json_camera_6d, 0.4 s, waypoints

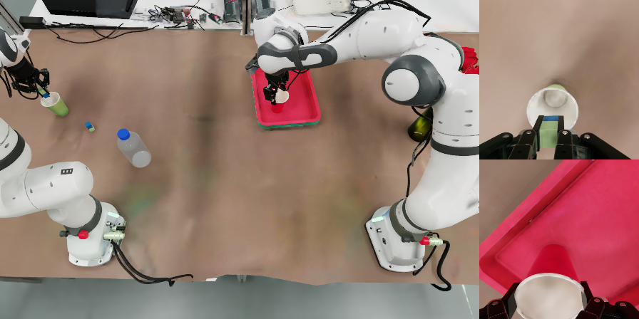R 158 -253 1155, 23 56 80, 57 -74 35, 72. L -778 -268 1135, 1 43 90, 83 -51 23, 19. Camera 1034, -1 -43 -90
{"right": {"position": [0.158, -0.253, 1.155], "rotation": [-0.790, -0.368, 0.490, 0.567, -0.744, 0.354], "gripper": 0.072}, "left": {"position": [-0.778, -0.268, 1.135], "rotation": [-0.557, -0.746, 0.365, 0.830, -0.507, 0.232], "gripper": 0.019}}

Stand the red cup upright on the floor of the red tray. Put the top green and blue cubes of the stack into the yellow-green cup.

{"right": {"position": [0.157, -0.253, 1.156], "rotation": [-0.789, -0.368, 0.491, 0.568, -0.741, 0.358], "gripper": 0.031}, "left": {"position": [-0.778, -0.268, 1.135], "rotation": [-0.557, -0.746, 0.365, 0.830, -0.507, 0.232], "gripper": 0.000}}
